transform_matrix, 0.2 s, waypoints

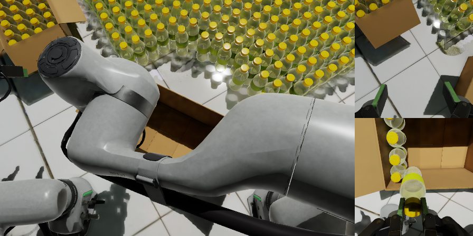R 220 130 313, -1 0 -100, -45 -89 1, 30. L 343 445 370, 44 -2 -90, 3 -100 4, 90. Camera 57 -47 925, 28 3 -96, 2 -100 -3
right matrix: 0.894 -0.448 -0.014 0.220 -0.448 -0.894 0.000 0.130 -0.012 0.006 -1.000 0.313; gripper: 0.030
left matrix: 0.897 0.034 0.440 0.343 0.047 -0.999 -0.019 0.445 0.439 0.038 -0.898 0.370; gripper: 0.090

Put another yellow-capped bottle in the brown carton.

right matrix: 0.894 -0.449 -0.004 0.216 -0.449 -0.894 0.004 0.129 -0.005 -0.002 -1.000 0.261; gripper: 0.000
